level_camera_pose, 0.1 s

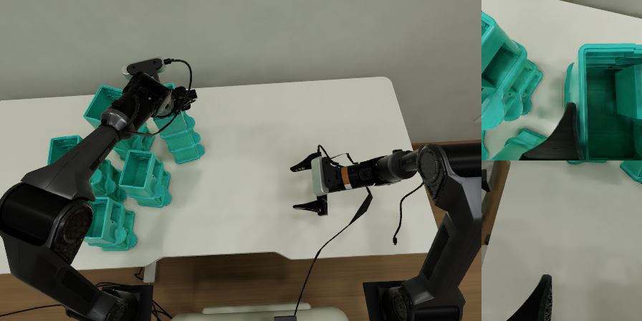R 118 759 254, -86 51 -1, -1 0 100, 98. L -211 619 425, -14 87 47, 96 -1 29, 69. Camera 852, -4 91 40, 100 4 0
R530690313414551499499500600098 L447655356486587547596499529069

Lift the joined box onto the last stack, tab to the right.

R530690313414551499499500600099 L447656356486587547596500528066
